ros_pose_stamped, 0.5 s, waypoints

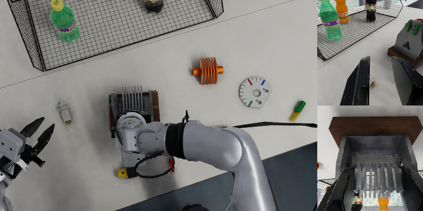R 340 38 86, 48 -5 -88, 10 100 0, 46. L 344 229 127, 72 -66 -20, -67 -74 0, 24. Camera 87 22 917, 31 -5 -95, -17 -99 0
right_pose: {position: {x: 0.3404, y: 0.0379, z: 0.0859}, orientation: {x: 0.046, y: 0.968, z: -0.013, w: 0.247}}
right_gripper: {position: 0.0459}
left_pose: {position: {x: 0.3436, y: 0.2285, z: 0.1266}, orientation: {x: 0.721, y: -0.280, z: 0.591, w: 0.229}}
left_gripper: {position: 0.0243}

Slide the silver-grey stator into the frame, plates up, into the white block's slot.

right_pose: {position: {x: 0.3503, y: 0.0346, z: 0.0867}, orientation: {x: 0.029, y: 0.967, z: -0.008, w: 0.254}}
right_gripper: {position: 0.0000}
left_pose: {position: {x: 0.3438, y: 0.2285, z: 0.1265}, orientation: {x: 0.721, y: -0.280, z: 0.590, w: 0.229}}
left_gripper: {position: 0.0241}
